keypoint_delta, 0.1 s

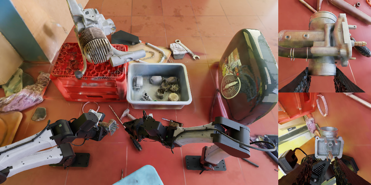R -65 806 313, -84 39 37, 20 86 -47, 32. L -182 828 292, 44 85 29, 88 -34 -34, 33. Camera 946, 0 84 54, 100 0 0

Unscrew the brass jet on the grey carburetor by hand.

R495504496500501496498494501 L500500500471511511529489489
